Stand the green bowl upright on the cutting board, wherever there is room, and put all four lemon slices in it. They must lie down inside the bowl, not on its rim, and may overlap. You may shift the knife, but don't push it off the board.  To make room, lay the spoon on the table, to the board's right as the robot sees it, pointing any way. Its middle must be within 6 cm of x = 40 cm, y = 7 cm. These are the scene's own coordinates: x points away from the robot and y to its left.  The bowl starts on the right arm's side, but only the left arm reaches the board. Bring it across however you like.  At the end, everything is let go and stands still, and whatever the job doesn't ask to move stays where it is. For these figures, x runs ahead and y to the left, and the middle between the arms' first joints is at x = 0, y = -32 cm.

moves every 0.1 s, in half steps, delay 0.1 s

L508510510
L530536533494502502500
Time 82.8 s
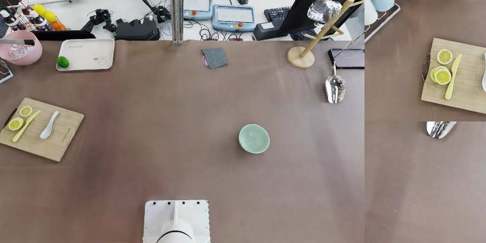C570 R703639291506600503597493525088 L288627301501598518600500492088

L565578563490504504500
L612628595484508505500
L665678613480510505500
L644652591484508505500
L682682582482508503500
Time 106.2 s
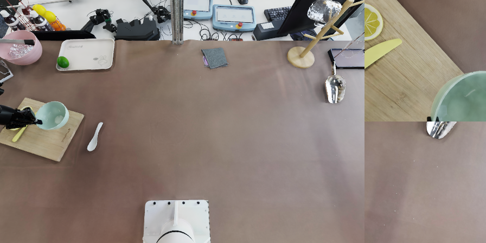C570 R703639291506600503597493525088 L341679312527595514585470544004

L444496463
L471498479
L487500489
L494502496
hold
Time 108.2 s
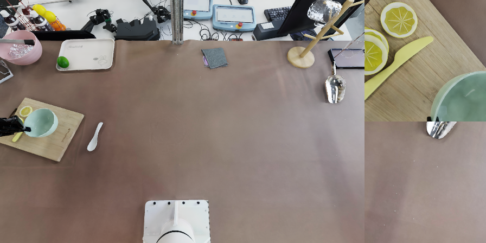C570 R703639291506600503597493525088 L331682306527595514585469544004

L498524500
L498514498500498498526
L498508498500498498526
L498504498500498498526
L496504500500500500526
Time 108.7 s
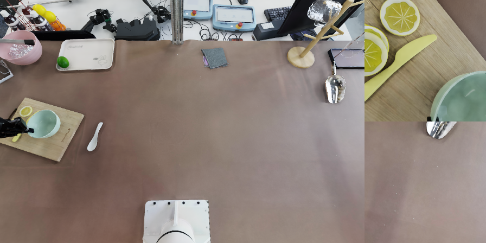C570 R703639291506600503597493525088 L332685306527595515584469544008

L496502500500500500519
hold
hold
hold
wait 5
L494474496
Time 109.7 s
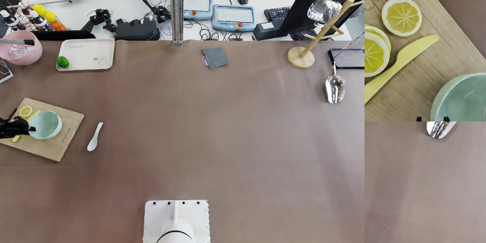C570 R703639291506600503597493525088 L331686306527595515584469544030

L488448493
L479424487500500500540
L473408483500500500540
L479424487500500500540
L486446491500500500540
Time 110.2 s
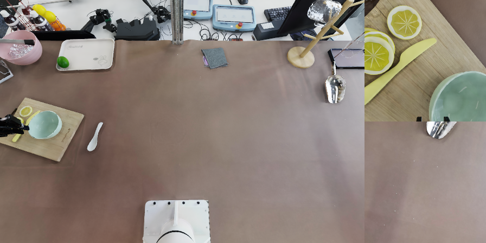C570 R703639291506600503597493525088 L329678305527595515584469544035

L492468494500500500533
L496484496500500500517
L498494496
hold
hold
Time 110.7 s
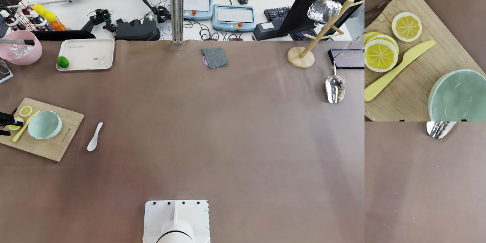C570 R703639291506600503597493525088 L327672304527595515584469544072

hold
hold
hold
hold
hold
hold
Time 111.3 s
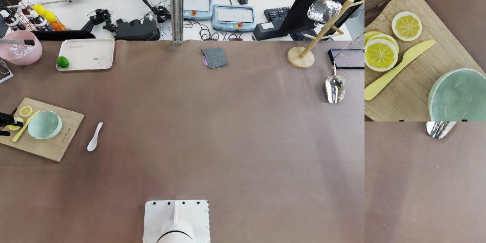C570 R703639291506600503597493525088 L327673304527595515584469544072

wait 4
L494504510498500502500
L478516537498502510500
L453534574495506518500
L429548611491508528500
L408554638488512537500
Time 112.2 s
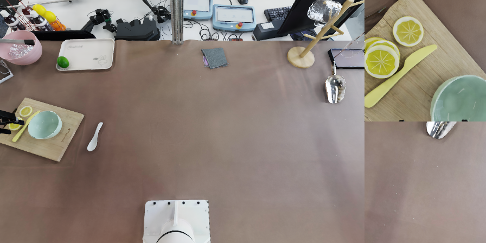C570 R703639291506600503597493525088 L325675308524596513586472544072

L397552649484514541500
L397540645480514539500
L408526624480514535500
L428514595481510527500
L453506562487508517500
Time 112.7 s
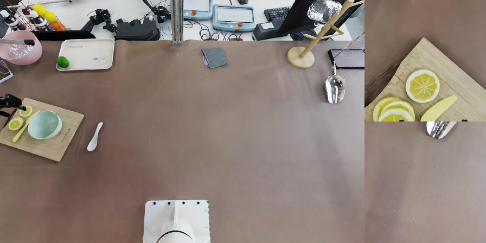C570 R703639291506600503597493525088 L311682328506600504592493539072

L472502535492504510500
L485500519496502504500
L492498508
L496498504
hold
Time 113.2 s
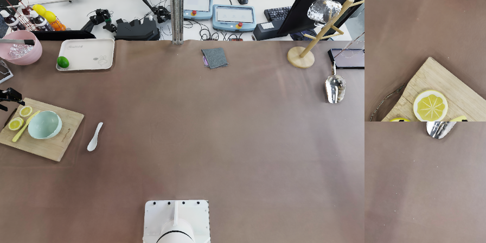C570 R703639291506600503597493525088 L307683334500600500593500537072

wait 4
L500530500
L500582502
L502610500
L504598500
L504572498
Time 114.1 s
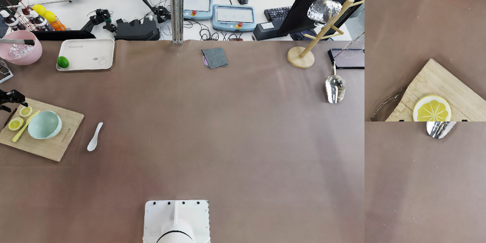C570 R703639291506600503597493525088 L306689335500600500593500537072

L502542498
L502522498
L502512498
L502506500
hold
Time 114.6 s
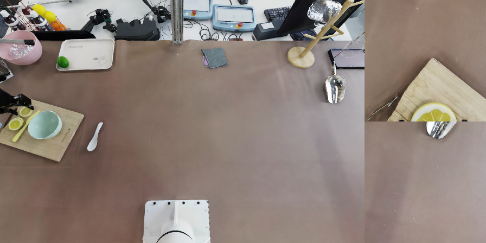C570 R703639291506600503597493525088 L306696335500600500593500537072

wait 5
L500500500
hold
hold
L500502500
hold
hold
hold
L500504498
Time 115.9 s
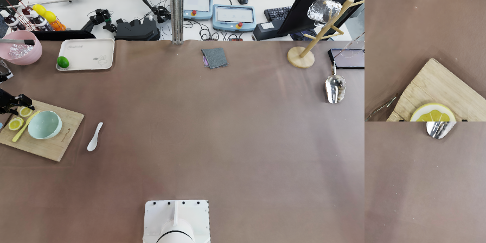C570 R703639291506600503597493525088 L307697335500600500593500537072

L500504498
L500504498
hold
L500502500
L500502500
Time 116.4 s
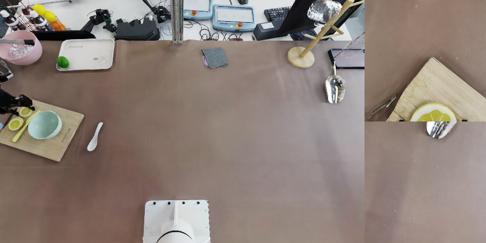C570 R703639291506600503597493525088 L307697334500600500593500537072

hold
L500502502
hold
L500502500
hold
L500502500
hold
L500502500
L500500500
hold
L500498500
L500496498
L500494498
L500492498
L500492498
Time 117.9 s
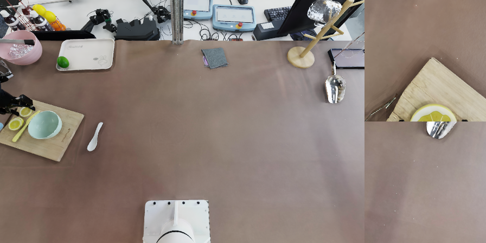C570 R703639291506600503597493525088 L307698334500600500593500537072

L500494500
L498494500
L498496500
L498496500
L500494502
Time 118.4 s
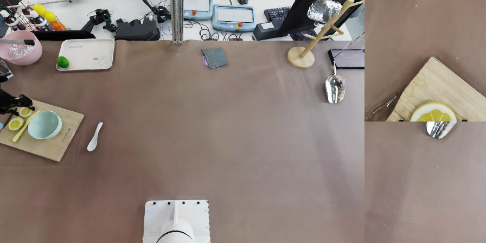C570 R703639291506600503597493525088 L307697334500600500593500537072

L500494502
L500496502
hold
hold
hold
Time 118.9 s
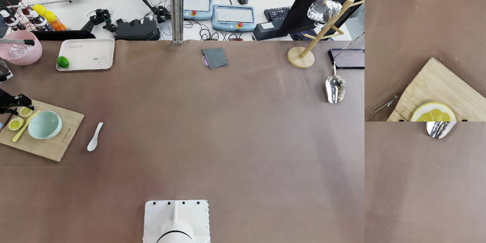C570 R703639291506600503597493525088 L307696334500600500593500537072

hold
L500500500500500500474
L500500500500500500474
L500500500500500500474
hold
L500500500500500500483
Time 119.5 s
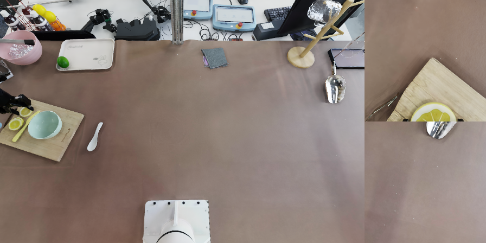C570 R703639291506600503597493525088 L306696334500600500593500537061

L500500500500500500488
L500500500500500500488
L500500500500500500488
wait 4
L504466498
L506432498
L521404487
L537386478
